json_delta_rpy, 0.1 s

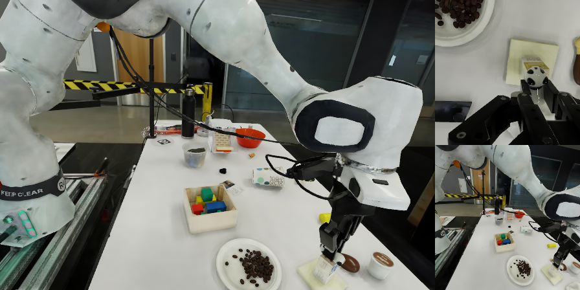R 674 -233 101, 1 -4 -100, 91 42 -1, 23. Camera 351 -505 463, 18 90 -40, 98 -16 9

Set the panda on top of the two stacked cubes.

{"arm": {"position": {"x": 0.5, "y": -0.5, "z": -0.5}, "grip": 0.00}}
